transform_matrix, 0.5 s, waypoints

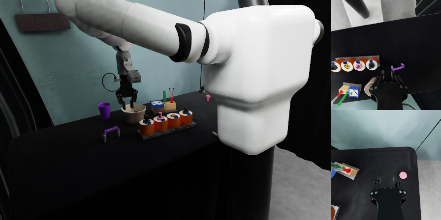R 613 -346 91, 64 19 -75, 17 -98 -11, 50. L 424 224 170, -6 1 -100, 5 100 1, 29. Camera -438 532 525, 80 -46 -39, -50 -87 -1
right matrix: 0.754 0.167 0.636 0.613 0.053 -0.979 0.195 -0.346 0.655 -0.113 -0.747 0.091; gripper: 0.050
left matrix: -0.997 0.049 -0.060 0.424 0.048 0.999 0.011 0.224 0.061 0.008 -0.998 0.170; gripper: 0.029

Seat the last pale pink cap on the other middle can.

right matrix: 0.822 -0.051 0.568 0.622 -0.057 -0.998 -0.007 -0.398 0.567 -0.026 -0.823 0.084; gripper: 0.051
left gripper: 0.030
